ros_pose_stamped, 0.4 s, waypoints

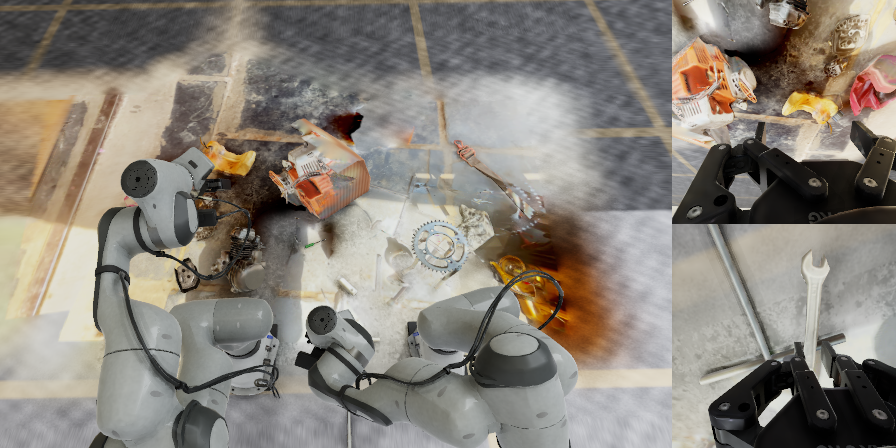R -16 47 67, -1 -1 -100, 33 94 -1, 24. L 351 362 411, 51 -1 -86, -3 100 -3, 88. Camera -193 16 1232, 46 0 -89, -2 -100 -1
right_pose: {position: {x: -0.0161, y: 0.0465, z: 0.0675}, orientation: {x: -0.168, y: -0.986, z: 0.005, w: 0.002}}
right_gripper: {position: 0.0238}
left_pose: {position: {x: 0.3509, y: 0.3624, z: 0.4111}, orientation: {x: -0.018, y: 0.965, z: -0.011, w: 0.263}}
left_gripper: {position: 0.0875}

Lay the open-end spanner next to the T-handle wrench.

right_pose: {position: {x: -0.0605, y: 0.0595, z: 0.0610}, orientation: {x: -0.033, y: -0.999, z: 0.002, w: 0.003}}
right_gripper: {position: 0.0000}
